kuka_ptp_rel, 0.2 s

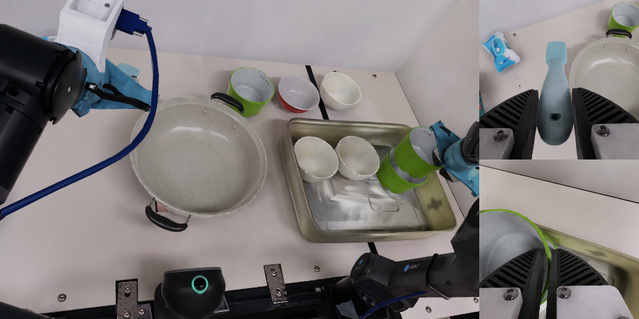R joints -43 76 -48 -19 34 44, 227 -547 137, 29 -50 -81, -93 -33 -13, 6. L joints -25 60 -70 2 61 -2, 273 174 300, 64 -26 -73, -37 -93 0, 30. Camera -107 193 734, 48 -35 -80, -18 -94 30

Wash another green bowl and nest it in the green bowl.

R: PTP_REL {A1 0.42, A2 -0.03, A3 -0.22, A4 0.03, A5 0.14, A6 -0.45}
R: GRIP(0.0)
L: GRIP(0.0)
